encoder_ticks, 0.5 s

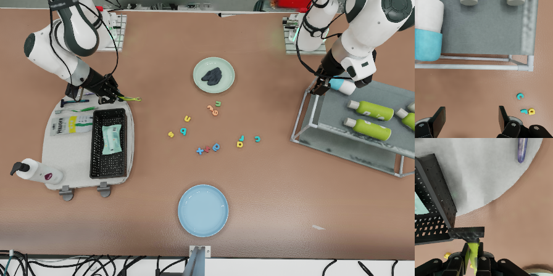R joints 4 -6 13 -153 54 146 66, 396 -333 127, 2 46 -89, -100 8 2, 15. L joints -13 -17 0 -136 -7 116 -82, 420 398 284, -5 -6 -100, 94 -33 -2, 73. Camera 882 21 1035, -33 0 -95, 0 100 1
2093,1979,2197,307,2668,3703,2796,15,1900,1851,2043,502,1971,3371,1118,73

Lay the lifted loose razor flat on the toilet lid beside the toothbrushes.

2034,1959,2110,240,2718,3665,2607,0,1949,1758,2106,416,2040,3372,1262,72
